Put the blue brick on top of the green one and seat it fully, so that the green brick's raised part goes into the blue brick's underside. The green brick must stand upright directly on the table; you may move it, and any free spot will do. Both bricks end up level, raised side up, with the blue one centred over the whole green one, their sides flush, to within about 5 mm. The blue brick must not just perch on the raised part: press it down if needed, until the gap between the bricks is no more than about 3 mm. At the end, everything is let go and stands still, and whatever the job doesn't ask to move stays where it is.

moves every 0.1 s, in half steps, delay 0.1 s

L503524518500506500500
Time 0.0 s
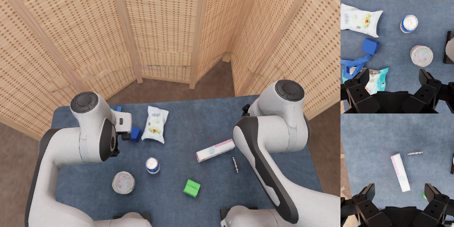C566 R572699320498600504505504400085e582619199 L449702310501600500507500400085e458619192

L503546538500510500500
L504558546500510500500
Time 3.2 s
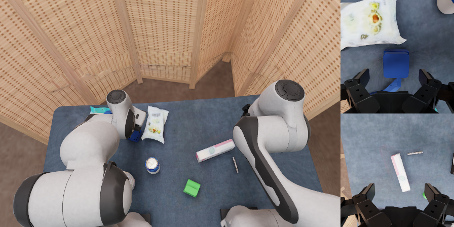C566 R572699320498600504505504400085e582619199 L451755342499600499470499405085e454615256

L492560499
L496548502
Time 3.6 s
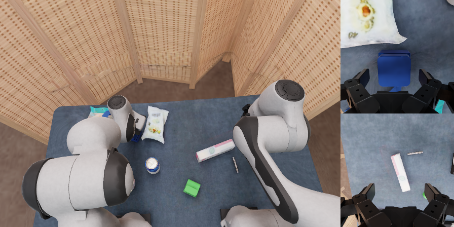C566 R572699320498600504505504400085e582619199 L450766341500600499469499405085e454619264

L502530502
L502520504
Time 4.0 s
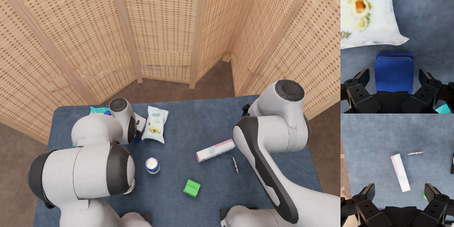C566 R572699320498600504505504400085e582619199 L450771341500600499469499405085e454621269

L502522502
L502514504
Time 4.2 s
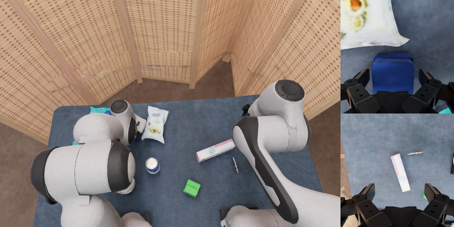C566 R572699320498600504505504400085e582619199 L450774341500600499469499405085e454622270

L502512502
L502516500
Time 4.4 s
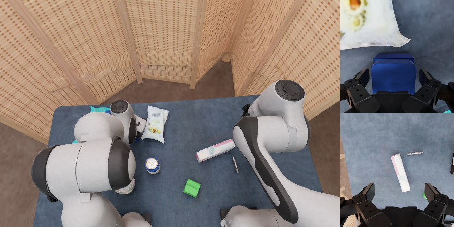C566 R572699320498600504505504400085e582619199 L450775341500600499469499405085e454623272

L502518502
L500510502502500500460
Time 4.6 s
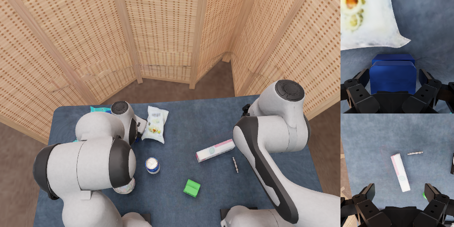C566 R572699320498600504505504400085e582619199 L450777341500600499469499405085e454624273

L500504502502500500460
L500500500500500500460
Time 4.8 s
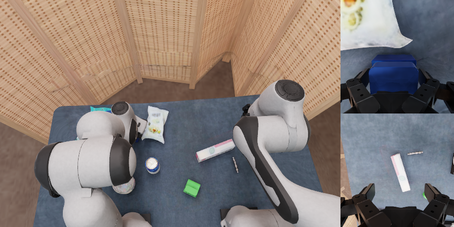C566 R572699320498600504505504400085e582619199 L450777342500600500469500405077e454624274

L500500500500500500460
L500500500500500500460
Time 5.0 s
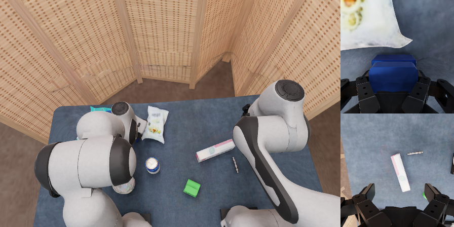C566 R572699320498600504505504400085e582619199 L450777342500600500469500405062e454624274

L500500500500500500460
L500500500500500500460
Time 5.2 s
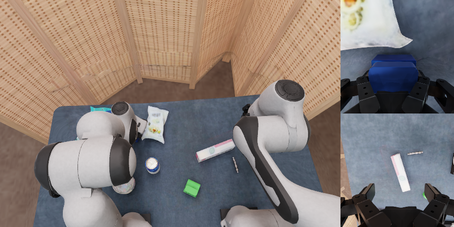C566 R572699320498600504505504400085e582619199 L450777342500600500469500405061e454624274

L500500500500500500460
hold
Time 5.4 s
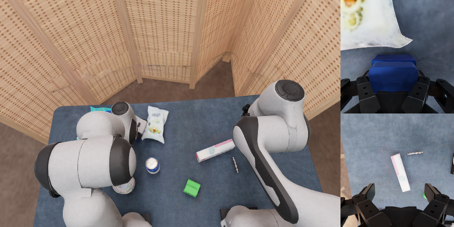C566 R572699320498600504505504400085e582619199 L450777342500600500469500405061e454624273

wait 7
L502456500
L500412500500502500490
L500382496
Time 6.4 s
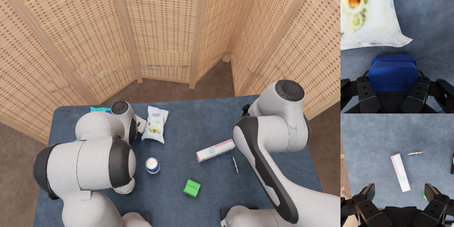C566 R572699320498600504505504400085e582619199 L450773342500600500469500405061e454622269

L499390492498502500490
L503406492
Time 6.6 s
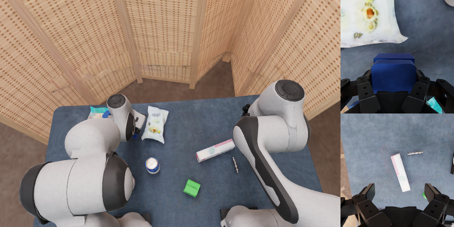C566 R572699320498600504505504400085e582619199 L450759342500600500468500405058e454616259

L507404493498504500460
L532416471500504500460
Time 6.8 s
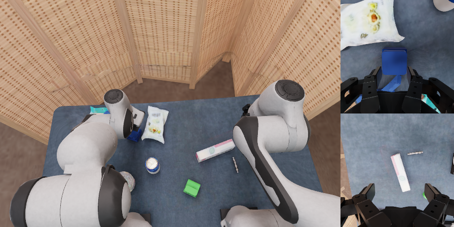C566 R572699320498600504505504400085e582619199 L450750342500600500467500406042e454613250

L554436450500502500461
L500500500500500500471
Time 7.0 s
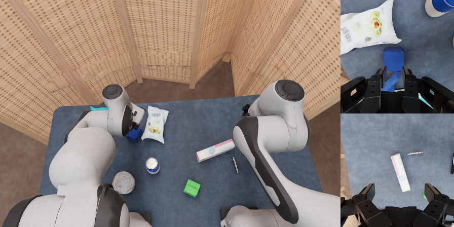C566 R572699320498600504505504400085e582619199 L454741338500600500466500406024e455611242

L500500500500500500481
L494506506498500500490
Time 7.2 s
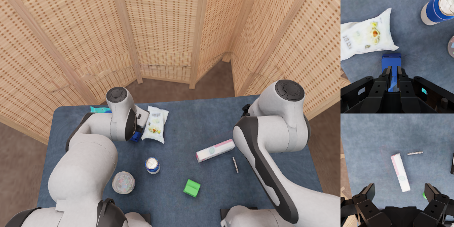C566 R572699320498600504505504400085e582619199 L454740338499600500466500406006e455611238

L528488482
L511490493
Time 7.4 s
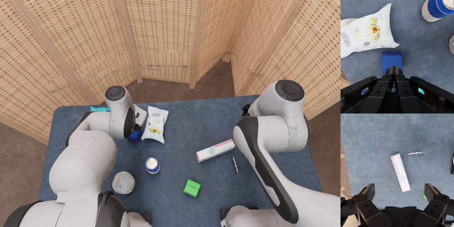C566 R572699320498600504505504400085e582619199 L456740337499600500465499406001e455611240

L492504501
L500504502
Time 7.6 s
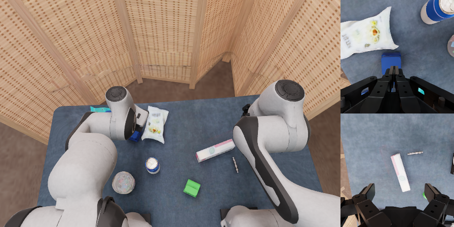C566 R572699320498600504505504400085e582619199 L456739336499600500466499406001e455611238

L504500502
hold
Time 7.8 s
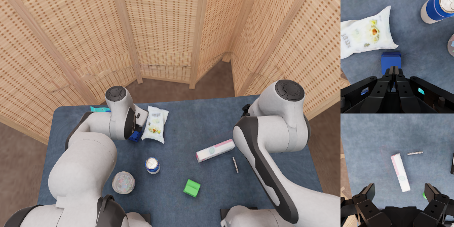C566 R572699320498600504505504400085e582619199 L456739337499600500466499406001e455611238

hold
L495526510500498500540
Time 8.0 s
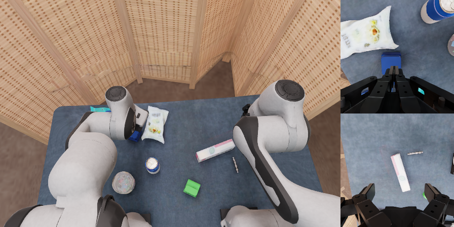C566 R572699320498600504505504400085e582619199 L456739337499600500466499406001e455611238

L491546517500498500540
L488554521500498498540
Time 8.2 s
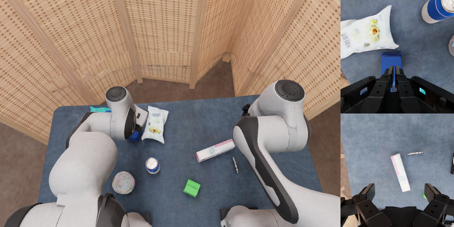C566 R572699320498600504505504400085e582619199 L455742337499600499466499406009e455611241

L493526515502500500540
L495512510502500500540
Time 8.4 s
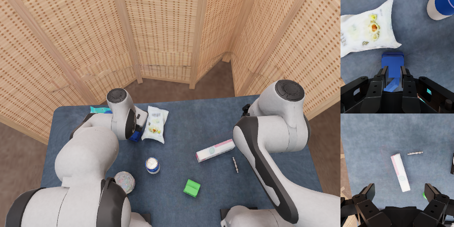C566 R572699320498600504505504400085e582619199 L454748339500600499467499406027e455612247

L495516508500500500540
L495526508500498500540
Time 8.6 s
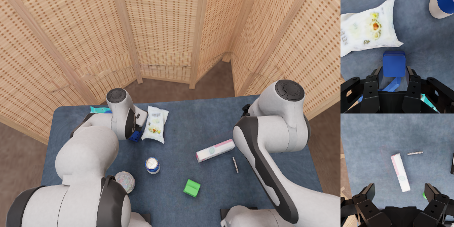C566 R572699320498600504505504400085e582619199 L454748340499600500467500406045e455613248

L493522511500498500536
L495512508500500500527
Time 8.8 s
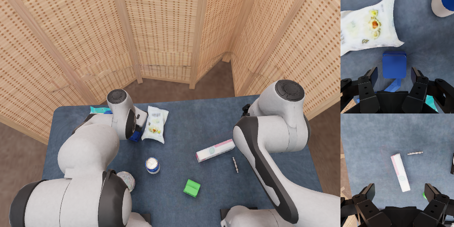C566 R572699320498600504505504400085e582619199 L453751341499600500467500405062e455614251

L495510508500500500518
L495514508500500498509
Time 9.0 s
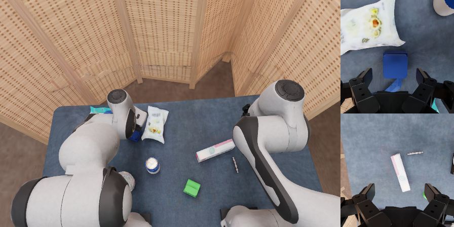C566 R572699320498600504505504400085e582619199 L453752341499600500468500405080e455614252

L495514508
L498512506
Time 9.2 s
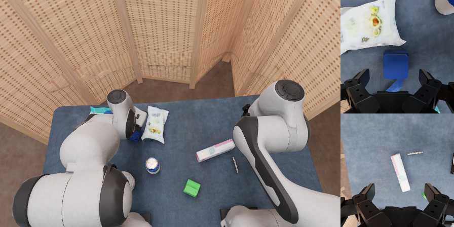C566 R572699320498600504505504400085e582619199 L452754342500600500468500405085e455615254

L500504504
hold
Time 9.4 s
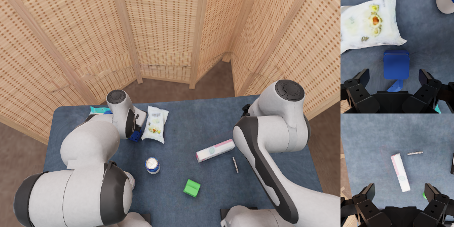C566 R572699320498600504505504400085e582619199 L452755342500600500468500405085e454615255

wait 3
L494530500
L486558499
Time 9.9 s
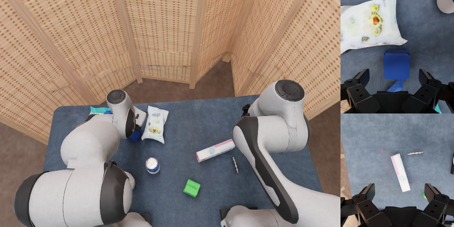C566 R572699320498600504505504400085e582619199 L452755342500600500468500405085e454615256

L486554499
L494544502
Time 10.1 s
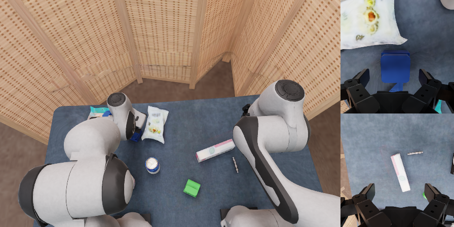C566 R572699320498600504505504400085e582619199 L451762342500600499468499405085e454617260

L502530502
L502542502
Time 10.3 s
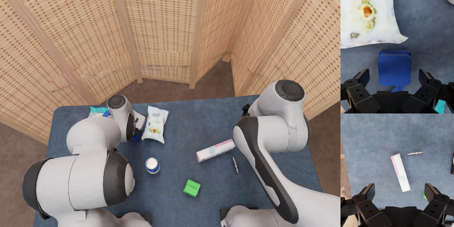C566 R572699320498600504505504400085e582619199 L450765342500600500468500405085e454619264

L500530502
L502518504
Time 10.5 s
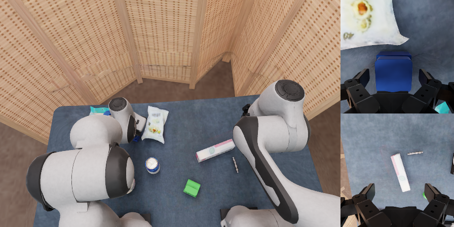C566 R572699320498600504505504400085e582619199 L450770342500600499468500405085e454620267

L502514502
L502522500
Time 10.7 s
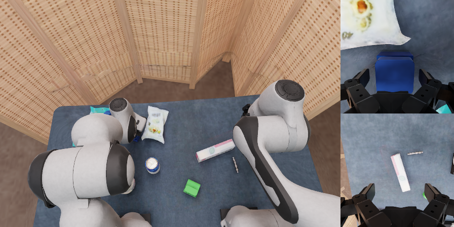C566 R572699320498600504505504400085e582619199 L450771342500600500468500405085e454621269

L500522502
L500514502
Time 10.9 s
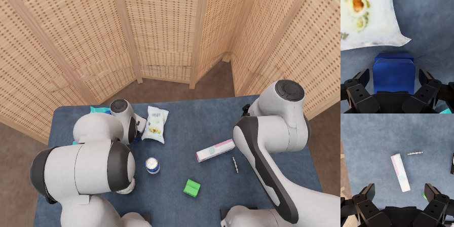C566 R572699320498600504505504400085e582619199 L450774342500600500468500405085e454622271

L500512502
L500514500
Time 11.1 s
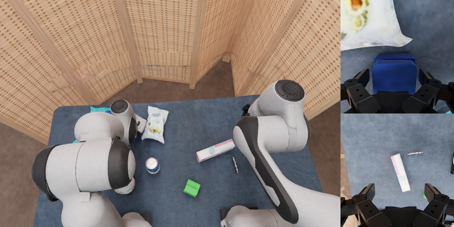C566 R572699320498600504505504400085e582619199 L450775342500600500468500405085e454623272

L500516502
L500510502
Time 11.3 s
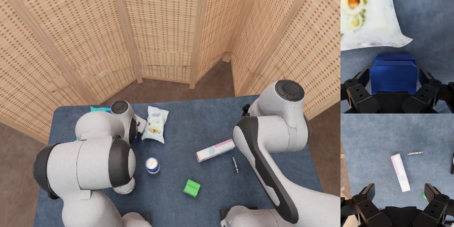C566 R572699320498600504505504400085e582619199 L450777342500600500468500405085e454624273

L500502502500500502460
L500498500500500502460
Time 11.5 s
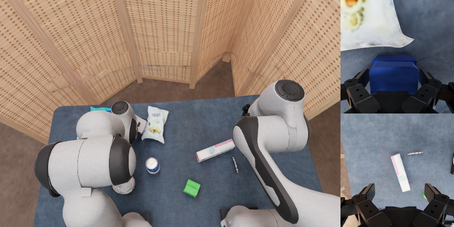C566 R572699320498600504505504400085e582619199 L450777342500600500468500405083e454624274

L500498500500500502460
L500498500500500500460
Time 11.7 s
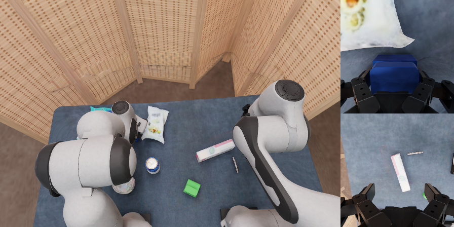C566 R572699320498600504505504400085e582619199 L450777342500600500468500405067e454624274

L498498500500500500460
L498500498500500500460
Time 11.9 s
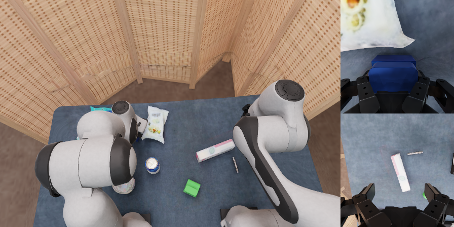C566 R572699320498600504505504400085e582619199 L450777342500600500468500405061e454624274

L500500498500500500460
L500500498500500500460
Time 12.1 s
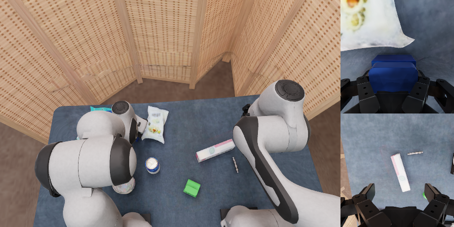C566 R572699320498600504505504400085e582619199 L450777342500600500468500405061e454624274

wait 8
L500456500
L500412500
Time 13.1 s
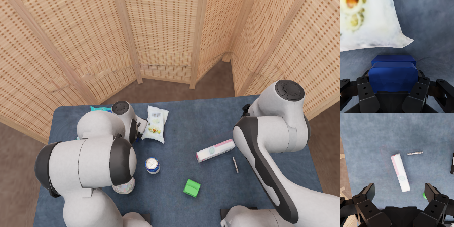C566 R572699320498600504505504400085e582619199 L450776342500600500468500405061e454623272

L500382498498502500490
L498390496
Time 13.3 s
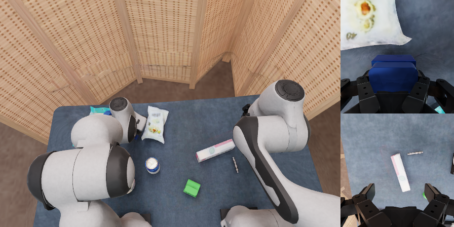C566 R572699320498600504505504400085e582619199 L451765343500600500467500405061e454619264

L500404494
L505402492498502500490
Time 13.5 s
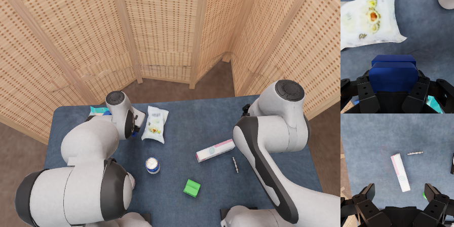C566 R572699320498600504505504400085e582619199 L451754342500600500467500406061e454615254

L530414470
L554436450498504500490
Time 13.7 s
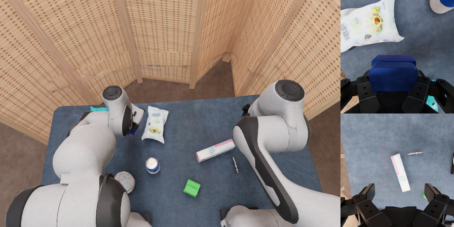C566 R572699320498600504505504400085e582619199 L451744341500600500466500406061e455612246

L565476441
L554496448
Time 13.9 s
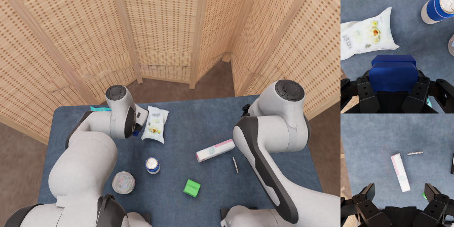C566 R572699320498600504505504400085e582619199 L458738336500600499465499406061e455611237

L548502456
L552500456
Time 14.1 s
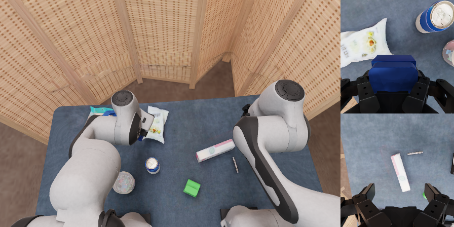C566 R572699320498600504505504400085e582619199 L464739329500600499465499406061e456610231

L556498452502502500490
L554500450
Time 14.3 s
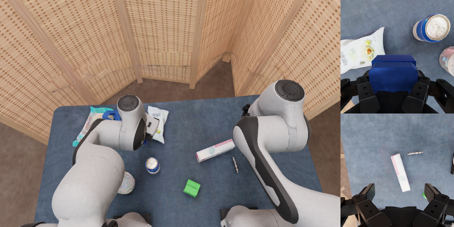C566 R572699320498600504505504400085e582619199 L468738326499600499464499407061e457610228

L554500452
L554498454
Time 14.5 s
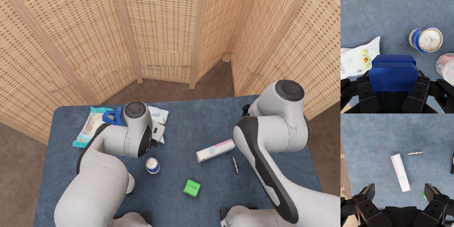C566 R572699320498600504505504400085e582619199 L474738320499600500464499407061e457610223

L552498454
L552500452498502500490
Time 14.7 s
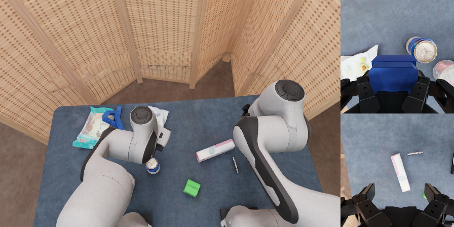C566 R572699320498600504505504400085e582619199 L479738316499600500464500407061e457611219

L554500452
L554498452
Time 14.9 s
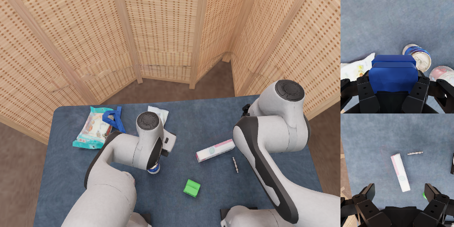C566 R572699320498600504505504400085e582619199 L484738311499600500463499407061e457611215

L554498450
L554498450500502498490
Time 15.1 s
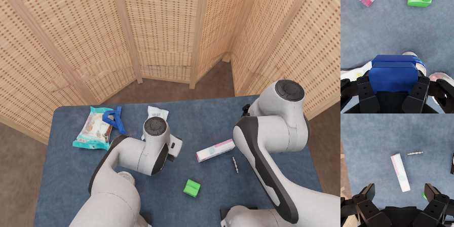C566 R572699320498600504505504400085e582619199 L491738305499600499463499407061e456612211

L554498452
L554498452
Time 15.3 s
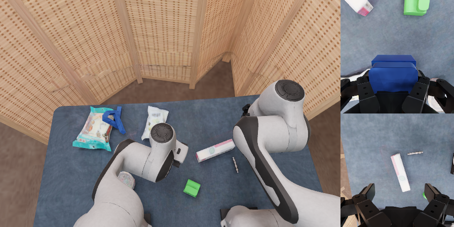C566 R572699320498600504505504400085e582619199 L495738301499600500462499408061e455613209

L554500450
L554500450
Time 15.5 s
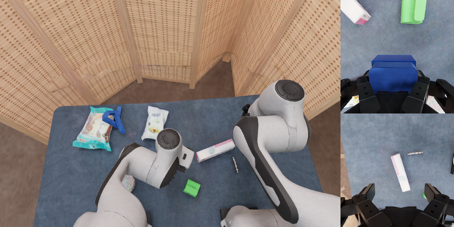C566 R572699320498600504505504400085e582619199 L501738296499600500462500408061e454613206

L554500450498502500490
L554498452
